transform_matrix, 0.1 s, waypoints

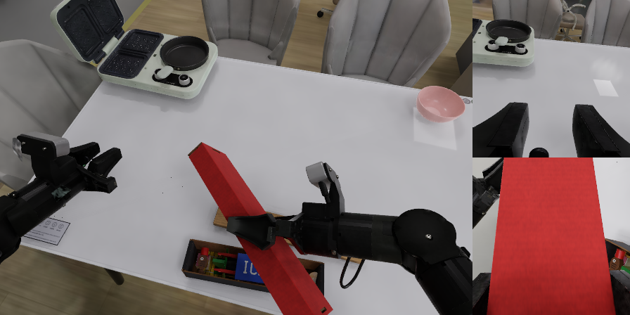R 269 6 260, 7 90 -43, 36 -42 -83, 79. L 349 307 245, 92 -20 -33, -18 -98 12, 29. Camera 105 -3 695, 54 12 -83, 22 -97 0
right matrix: 0.931 0.357 0.068 0.269 0.096 -0.421 0.902 0.006 0.351 -0.834 -0.426 0.260; gripper: 0.079
left matrix: 0.349 -0.176 0.920 0.349 0.048 -0.978 -0.205 0.307 0.936 0.115 -0.333 0.245; gripper: 0.029

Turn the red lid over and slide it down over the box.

right matrix: 0.703 0.711 -0.004 0.265 0.418 -0.408 0.812 0.007 0.576 -0.573 -0.584 0.220; gripper: 0.075
left matrix: 0.415 -0.192 0.889 0.345 -0.074 -0.981 -0.177 0.317 0.907 0.008 -0.422 0.223; gripper: 0.030
